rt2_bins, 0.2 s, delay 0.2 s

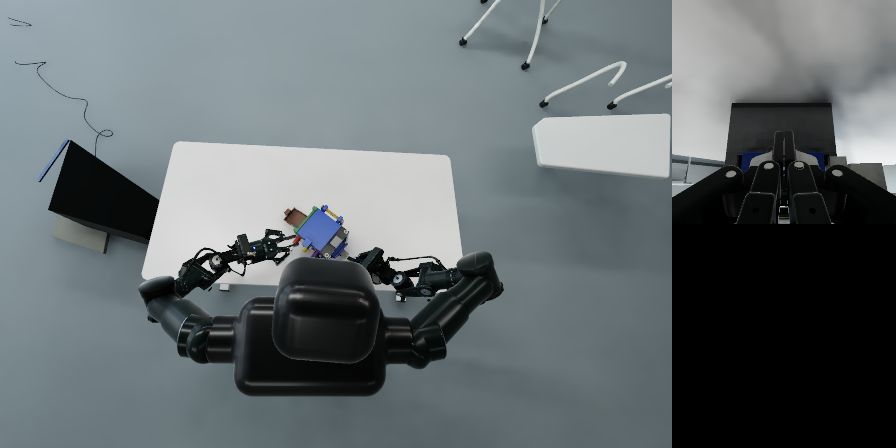R 274 -106 67, 43 56 -71, -79 61 0, 3. L 327 99 119, 37 -90 -24, -92 -38 1, 29. Camera 10 -45 1283, 31 0 -95, 2 -100 1

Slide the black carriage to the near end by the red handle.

0 131 131 128 128 128 128 246 128 128 128 128 128 128 171
